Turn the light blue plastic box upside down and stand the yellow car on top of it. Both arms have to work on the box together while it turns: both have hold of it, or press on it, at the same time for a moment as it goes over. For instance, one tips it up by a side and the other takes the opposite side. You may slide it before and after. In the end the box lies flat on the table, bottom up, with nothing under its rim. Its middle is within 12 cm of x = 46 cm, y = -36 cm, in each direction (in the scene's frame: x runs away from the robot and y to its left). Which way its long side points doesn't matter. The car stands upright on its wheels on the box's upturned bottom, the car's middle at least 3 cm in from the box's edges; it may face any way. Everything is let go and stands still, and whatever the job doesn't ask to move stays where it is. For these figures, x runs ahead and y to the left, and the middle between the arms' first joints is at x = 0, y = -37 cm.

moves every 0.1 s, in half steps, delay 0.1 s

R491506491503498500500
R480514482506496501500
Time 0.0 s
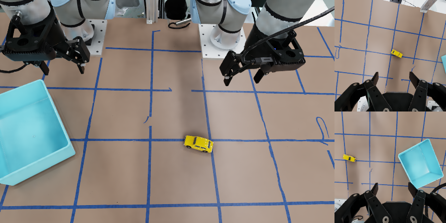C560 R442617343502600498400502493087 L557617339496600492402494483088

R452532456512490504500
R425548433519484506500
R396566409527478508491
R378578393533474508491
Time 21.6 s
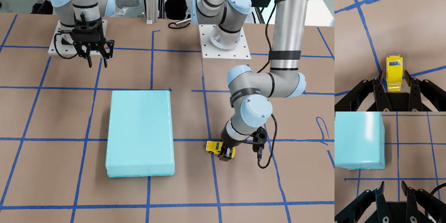C560 R446662389501595469400500498054 L565695320500600500474500403056

L500502503500500500460
L500502503500500500460
L500502503500500500460
L500492503
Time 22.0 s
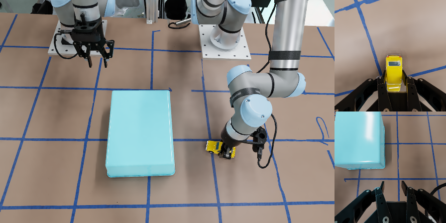C560 R446662389501595469400500498054 L565695320500600499474500403048

L500482503
L493446505
L486410505
L472362502
L458328503
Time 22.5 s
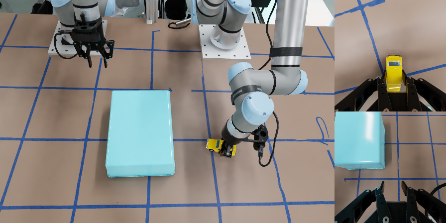C560 R446662389501595469400500498054 L564691321500600500474500403048

L430316508
L406312513
L370338521
L340364527
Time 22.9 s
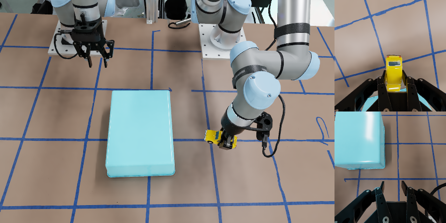C560 R446662389501595469400500498054 L557671322500600500474500403048

L315404533
L299434535
L289456537
L283470536
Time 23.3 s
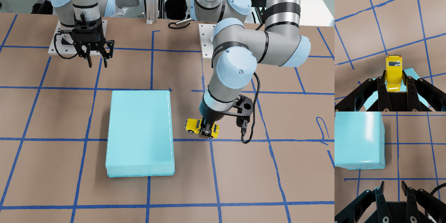C560 R446662389501595469400500498054 L536658325500600500474500403048

L281482537
L280490539
L299508535
L318526534
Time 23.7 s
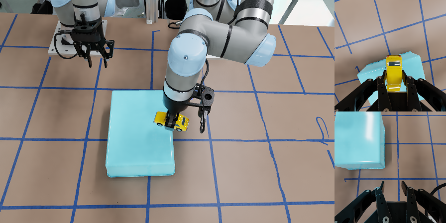C560 R446662389501595469400500498054 L511656329500600500474500403048

L359544526
L393556519
L432558511
L457556506
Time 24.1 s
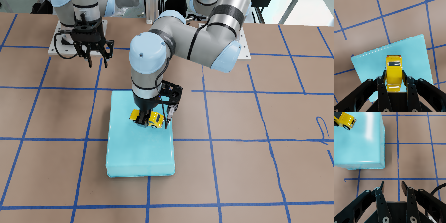C560 R446662389501595469400500498054 L493661333500600500474500403048

L475544503
L488536504
L492524503
L497514502
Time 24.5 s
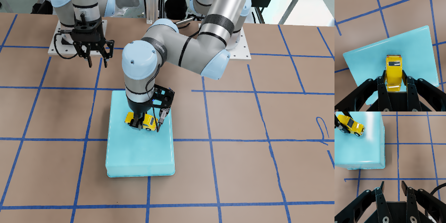C560 R446662389501595469400500498054 L489667333500600500474500403048

L498506501
hold
hold
hold
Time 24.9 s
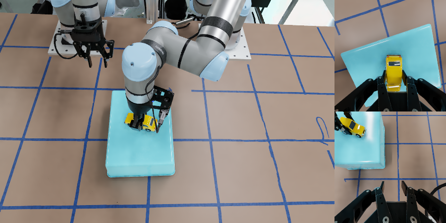C560 R446662389501595469400500498054 L489668333500600500474500403048

hold
L498498501500500500530
L498496501500500500530
L498496501500500500530
L500496500500500500530
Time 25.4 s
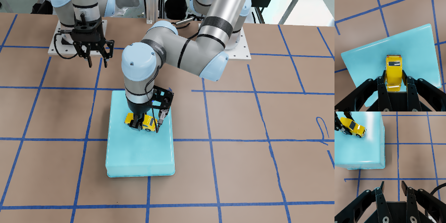C560 R446662389501595469400500498054 L488668334500600500474500403050

L499488498500500500526
L499480498500500500509
L502450499
L504426502
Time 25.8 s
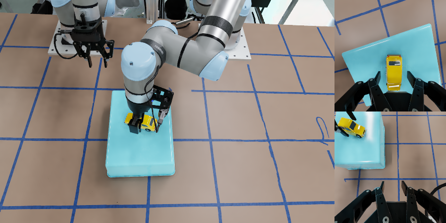C560 R446662389501595469400500498054 L488667334501600500474500403078

L516394513
L529370524
L549362541
L567362553
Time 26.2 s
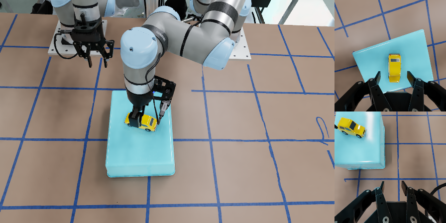C560 R446662389501595469400500498054 L490657335501600500474500403078

L574378560
L577398563
L565424554
L551444545
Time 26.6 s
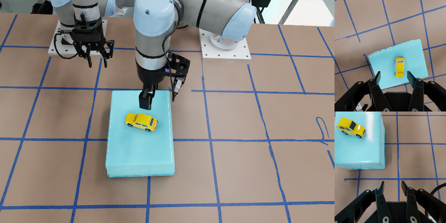C560 R446662389501595469400500498054 L498641342500600500474500403078

L535466529
L522480517
L513490508
L508496504
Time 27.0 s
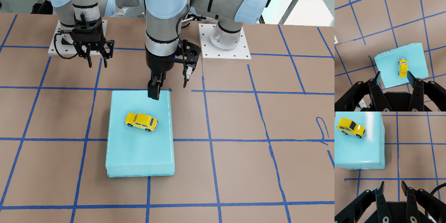C560 R446662389501595469400500498054 L502636346500600500474500403078

L504498502
hold
hold
hold
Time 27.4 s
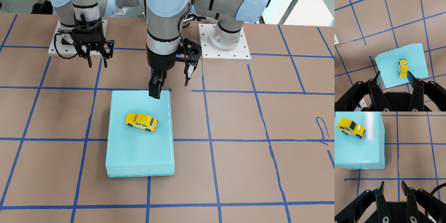C560 R446662389501595469400500498054 L503635346500600500474500403078

hold
hold
hold
hold
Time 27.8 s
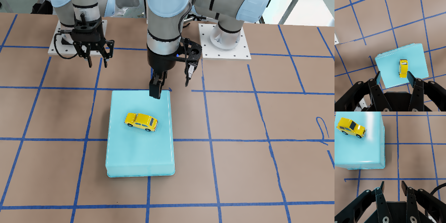C560 R446662389501595469400500498054 L503635346500600500474500403078

hold
hold
hold
hold
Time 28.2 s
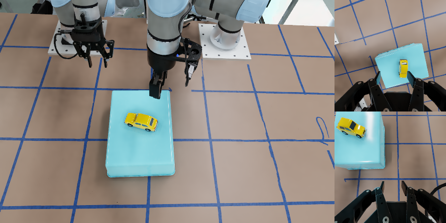C560 R446662389501595469400500498054 L503635346500600500474500403078

hold
hold
hold
hold
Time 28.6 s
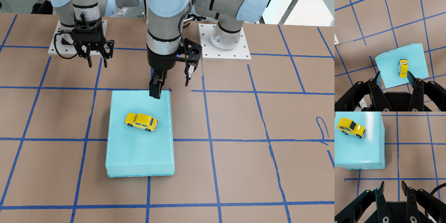C560 R446662389501595469400500498054 L503635346500600500474500403078

done
